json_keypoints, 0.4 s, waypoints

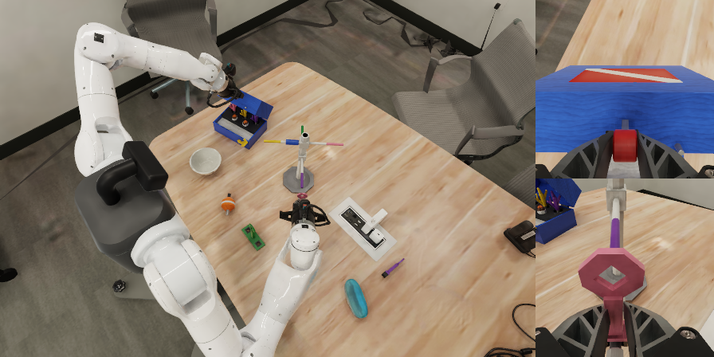R 433 -124 157, 57 65 -50, 75 -66 0, 12. L 509 376 219, 51 16 -85, 31 -95 0, 16. Camera 44 -447 1146, 31 41 -86, 79 -61 0
{"right": {"points": [364.5, -202.2, 217.6, 420.8, -113.8, 157.1, 444.6, -134.7, 157.1]}, "left": {"points": [448.0, 356.8, 320.4, 514.4, 359.3, 218.9, 503.3, 393.4, 218.7]}}

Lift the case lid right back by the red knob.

{"right": {"points": [364.6, -202.4, 217.5, 425.2, -117.7, 157.1, 440.3, -130.9, 157.1]}, "left": {"points": [499.4, 373.4, 336.5, 565.0, 383.9, 236.1, 558.5, 403.7, 236.1]}}
